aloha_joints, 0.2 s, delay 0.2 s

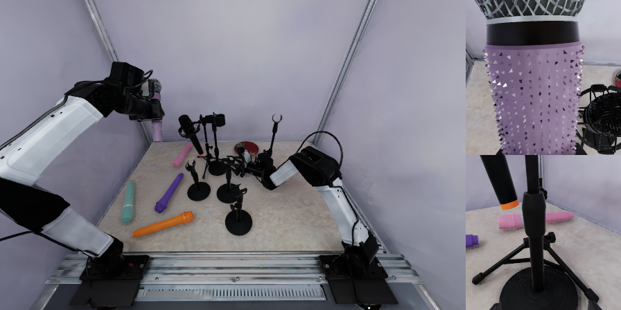R joints 35 139 74 62 -24 -2, 449 8 89, 50 86 -5, 87 -50 0, 57. L joints -22 87 106 -55 -17 -17, 401 294 387, 83 -1 -57, 3 -100 6, 38. Camera -167 3 662, 76 0 -65, 0 -100 0
[-0.391, 1.516, 1.854, -0.966, -0.303, -0.299, 0.40, 0.602, 2.424, 1.283, 1.086, -0.427, -0.035, 0.60]

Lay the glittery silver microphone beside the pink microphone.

[-0.286, 1.576, 1.785, -1.036, -0.202, -0.304, 0.00, 0.605, 2.392, 1.266, 1.073, -0.439, -0.045, 0.61]
